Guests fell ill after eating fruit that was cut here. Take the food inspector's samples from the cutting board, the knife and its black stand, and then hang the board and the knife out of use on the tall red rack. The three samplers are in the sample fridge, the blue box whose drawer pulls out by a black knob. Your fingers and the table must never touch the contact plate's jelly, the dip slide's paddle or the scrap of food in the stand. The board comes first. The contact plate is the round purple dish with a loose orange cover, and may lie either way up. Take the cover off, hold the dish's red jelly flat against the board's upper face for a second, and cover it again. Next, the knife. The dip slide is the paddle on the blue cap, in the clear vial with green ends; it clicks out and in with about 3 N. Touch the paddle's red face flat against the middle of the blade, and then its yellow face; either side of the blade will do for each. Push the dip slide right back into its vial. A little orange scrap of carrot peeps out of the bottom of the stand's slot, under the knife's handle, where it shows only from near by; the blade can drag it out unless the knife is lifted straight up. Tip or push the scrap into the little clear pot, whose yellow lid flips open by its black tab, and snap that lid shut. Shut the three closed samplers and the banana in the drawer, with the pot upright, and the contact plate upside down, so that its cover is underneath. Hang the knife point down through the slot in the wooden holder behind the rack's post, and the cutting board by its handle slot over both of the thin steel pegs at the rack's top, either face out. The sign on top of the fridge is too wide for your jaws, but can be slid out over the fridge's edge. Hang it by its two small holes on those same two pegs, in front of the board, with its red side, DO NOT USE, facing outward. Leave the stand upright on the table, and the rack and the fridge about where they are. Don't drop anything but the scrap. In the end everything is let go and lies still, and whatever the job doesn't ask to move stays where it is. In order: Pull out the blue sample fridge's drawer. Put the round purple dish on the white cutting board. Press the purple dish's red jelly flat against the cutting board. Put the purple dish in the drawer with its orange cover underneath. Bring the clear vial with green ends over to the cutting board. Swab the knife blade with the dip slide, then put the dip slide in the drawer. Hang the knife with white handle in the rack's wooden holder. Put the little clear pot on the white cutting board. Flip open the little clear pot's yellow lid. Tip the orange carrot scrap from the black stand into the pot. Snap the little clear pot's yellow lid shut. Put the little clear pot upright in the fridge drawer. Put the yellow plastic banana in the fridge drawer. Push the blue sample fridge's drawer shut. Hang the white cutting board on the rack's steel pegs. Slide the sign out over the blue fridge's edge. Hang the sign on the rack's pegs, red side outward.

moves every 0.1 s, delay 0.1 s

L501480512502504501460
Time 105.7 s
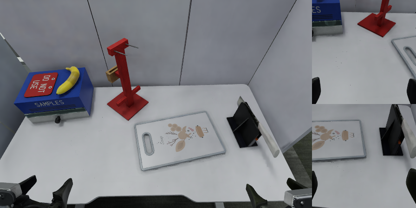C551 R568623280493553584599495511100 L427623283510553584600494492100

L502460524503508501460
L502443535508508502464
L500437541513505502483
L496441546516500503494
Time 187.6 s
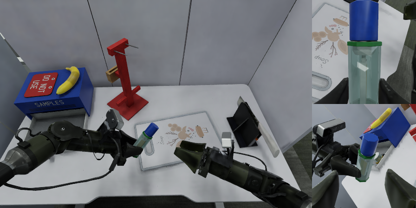C551 R511616302412505547538566565050 L486628307579559515538471412033

L520492496503506496490
L519494497503505496490
L519494496502505495490
L517494496502504496490
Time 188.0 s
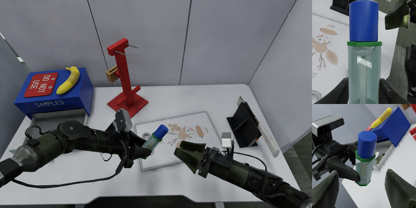C551 R511616302412505546538566565050 L491626305582556511530473409033

L514495497501503496490
L512495498501503497490
L511496499501503497490
L511496499501503497490
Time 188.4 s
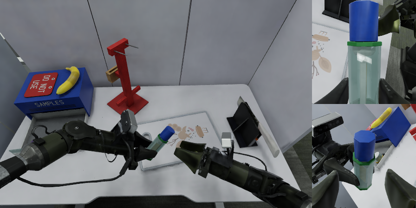C551 R511616302412505546538566565050 L495625304584554509526474407033

L511496497501503497490
L510496497501502497490
L507497498
L504498500
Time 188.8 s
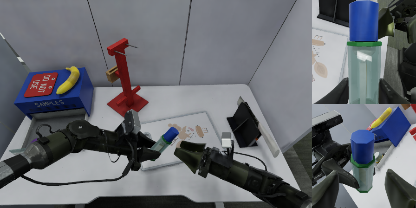C551 R511616302412505546538566565050 L497624303585552506523475406033

L503499501
L502499501
L502499501
L502499501
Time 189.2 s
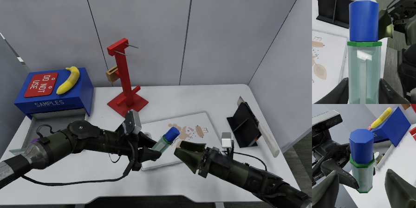C551 R511616302412505546538566565050 L498624303585552507523475406033

hold
hold
hold
hold
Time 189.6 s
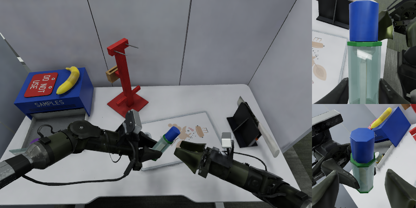C551 R511616302412505546538566565050 L498624303586551507523474406033

R492501504
R485502507500500499500
R482501510501500498500
R485501511
R488501510
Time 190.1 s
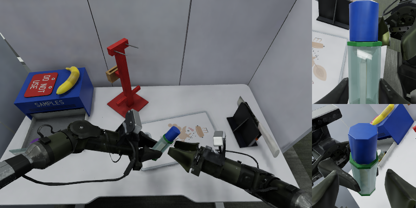C551 R505618304410506544537566565050 L498624303586551507523475406033

R493500508
R494500507
R494500507
R493501507
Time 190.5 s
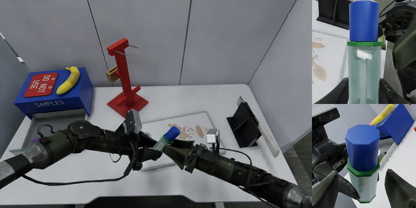C551 R502618305411507544537566565050 L498624303586551507523475406033

R493500507501501498500
R494500507
R496500505
R498501504
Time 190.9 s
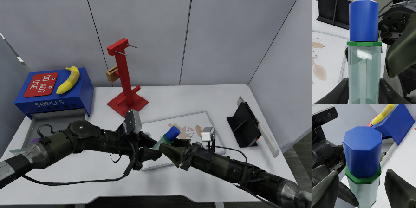C551 R500618306411507544538566565050 L498624303586551507523475406033

R500500503501501499460
R501499503501501500460
R501499503501501500464
R500499502501501500467
